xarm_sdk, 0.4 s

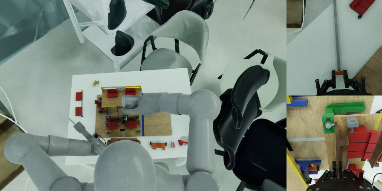R 395 63 109, 1 26 -97, -100 3 0, 4. L 313 268 16, 39 40 -83, 71 -70 0, 17. Camera 18 -35 1278, 40 -2 -92, -7 -100 -1
right.set_servo_cartesian([395.0, 63.1, 108.7, -180.0, 15.0, -91.9])
right.set_gripper_position(48)
left.set_servo_cartesian([312.6, 267.9, 16.1, -180.0, -33.8, 45.4])
left.set_gripper_position(199)

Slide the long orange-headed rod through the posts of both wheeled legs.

right.set_servo_cartesian([393.5, 64.1, 109.7, -180.4, 15.0, -91.9])
right.set_gripper_position(206)
left.set_servo_cartesian([318.7, 272.5, 49.5, -180.1, -32.2, 39.1])
left.set_gripper_position(0)
